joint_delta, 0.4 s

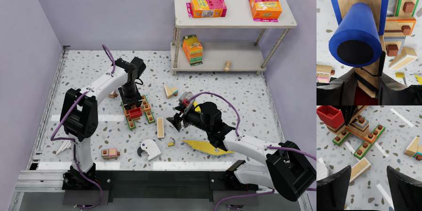R joints 38 68 24 29 -17 -4, 258 -52 137, 56 78 -26, 81 -58 -1, 61. L joints -28 112 93 -71 0 -47, 294 121 99, 0 0 -100, 32 -95 0, 31. Camera -170 15 961, 49 0 -87, 0 -100 1

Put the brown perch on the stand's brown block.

R503500498507494499499 L496507496517498496469
